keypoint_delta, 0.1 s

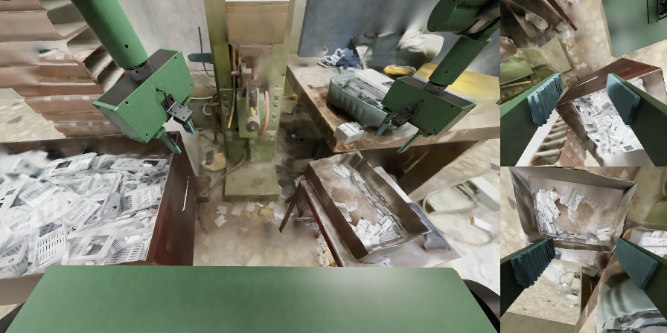R 419 339 385, 0 100 0, -37 0 93, 75. L -156 255 298, 6 99 16, -37 17 -91, 55. Base. Head 0 50. Camera 1259, 0 77 64, 100 0 0

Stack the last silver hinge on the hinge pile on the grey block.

done
